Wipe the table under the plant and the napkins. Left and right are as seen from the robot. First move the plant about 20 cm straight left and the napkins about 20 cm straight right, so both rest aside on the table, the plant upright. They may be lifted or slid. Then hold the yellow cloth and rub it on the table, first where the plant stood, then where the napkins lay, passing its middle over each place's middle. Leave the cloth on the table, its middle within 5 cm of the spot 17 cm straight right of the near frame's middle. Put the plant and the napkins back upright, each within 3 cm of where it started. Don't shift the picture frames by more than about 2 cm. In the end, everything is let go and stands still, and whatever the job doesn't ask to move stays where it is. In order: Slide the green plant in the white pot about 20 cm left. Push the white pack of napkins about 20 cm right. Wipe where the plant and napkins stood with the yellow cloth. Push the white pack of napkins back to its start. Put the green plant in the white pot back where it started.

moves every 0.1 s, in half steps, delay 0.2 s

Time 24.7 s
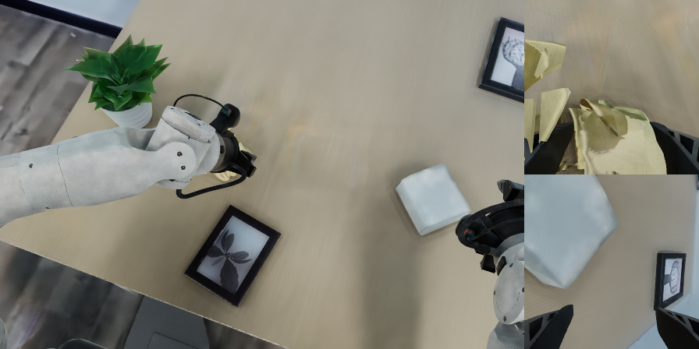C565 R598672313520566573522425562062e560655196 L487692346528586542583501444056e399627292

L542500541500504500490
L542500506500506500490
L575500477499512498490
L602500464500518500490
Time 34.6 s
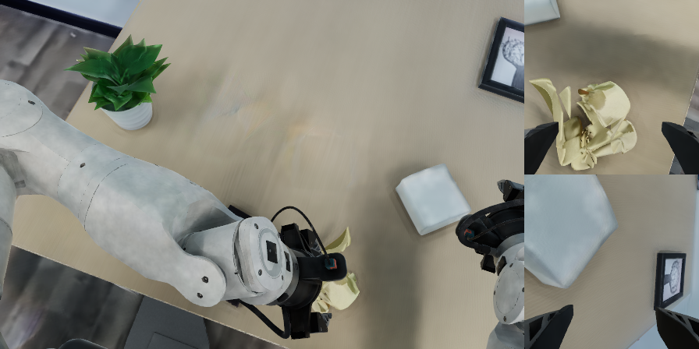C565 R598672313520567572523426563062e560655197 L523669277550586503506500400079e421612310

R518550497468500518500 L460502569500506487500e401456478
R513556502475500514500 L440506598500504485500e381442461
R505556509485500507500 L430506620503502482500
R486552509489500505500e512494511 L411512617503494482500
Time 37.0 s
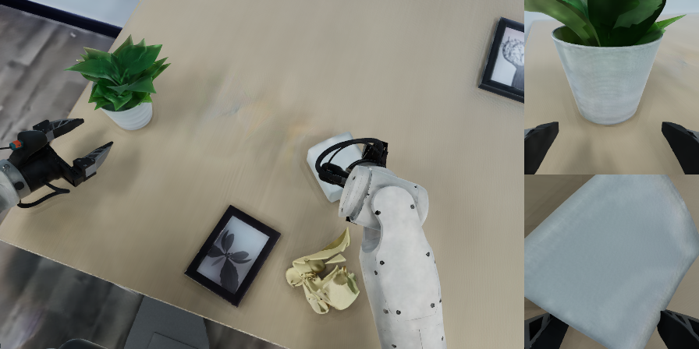C565 R547692334510585552532448579062e554657225 L419689355560535572577500436079e370596270

R520484496
R529458491
R527438492
R521438500e544476514
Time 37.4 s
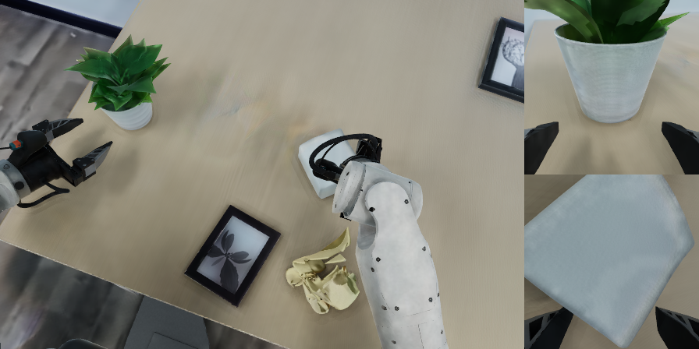C565 R546689334509585552531448579062e556656227 L418689355559535572577500436079e370597270

R513452502e544476514
R511472501
R505488503
hold
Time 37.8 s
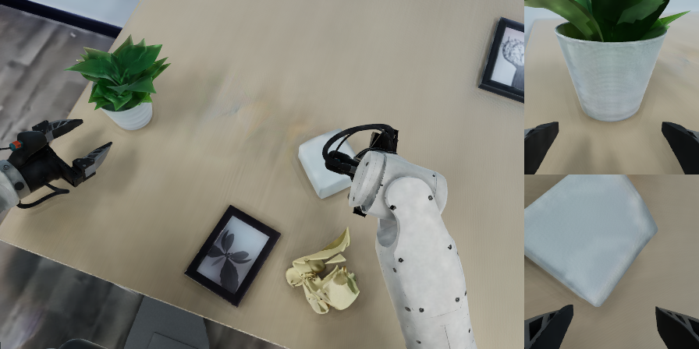C565 R549680333509585552532448579062e562653229 L418689355559536572577500436079e370597270

hold
R503488491504498499500 L507504508
R511478482508498498500 L514510517
R526462463513496496500 L527520534
R536450447517494495500e556478424 L536526550
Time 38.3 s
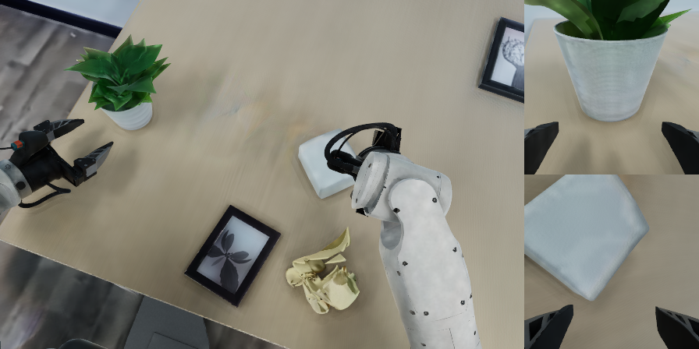C565 R550677333509583555531445578062e564652227 L419690355559536572577500436079e371598272

R531462453513496494500e557472432 L535518546
R531476465508498493500 L526508536
R516490483 L520502531
R505502490 L520500531
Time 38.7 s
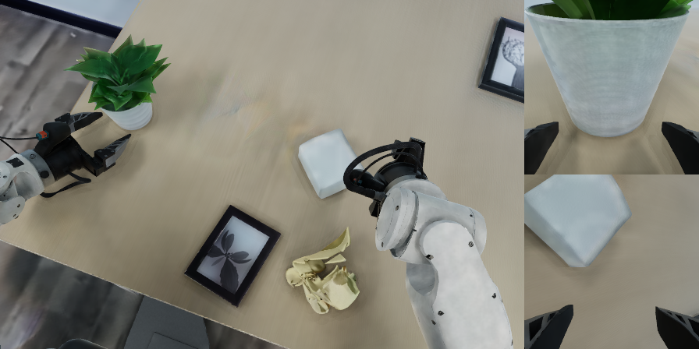C565 R555668325509577564527436572062e572649216 L425695363560536572577500436079e374603278

R499502496e519484500 L520498530
Re523482501 L521498529
R504496501 L518496526
L515496523
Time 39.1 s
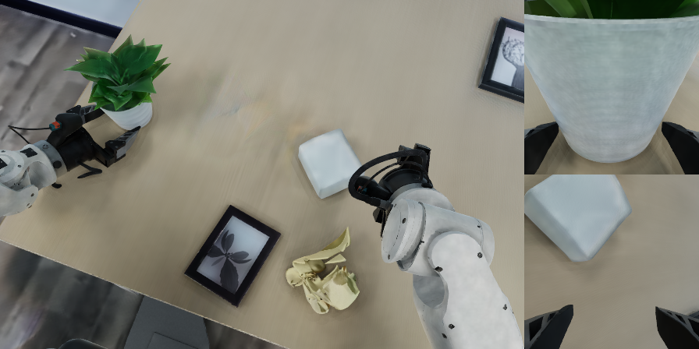C565 R556668323509576564526436572062e574648213 L429696368559536572577500436079e377606281

L507496515500500500488
Re511490503 L502494508500500500488
Re511490503 L501494504502500499489
L501494504
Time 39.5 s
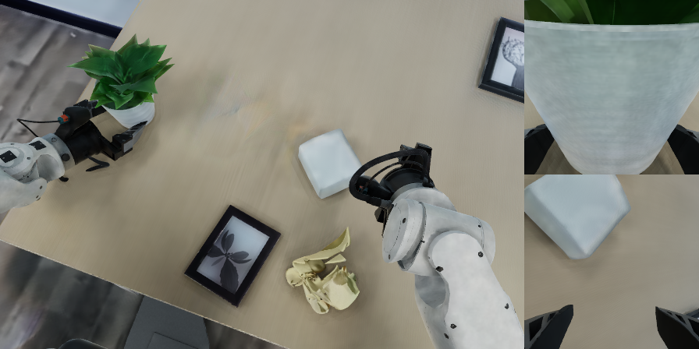C565 R556667323510576564526436572062e576647213 L431696371559536572577500436079e378607282

L501496504
L501496502
hold
hold
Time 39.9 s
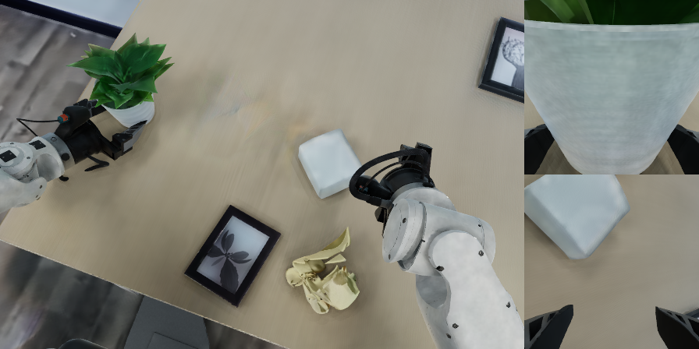C565 R557667323510576565526435572062e577646213 L431696371559536572577500436079e378607282

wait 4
L501490502
L502482501
L525484492500510500490
L549492483500522500490
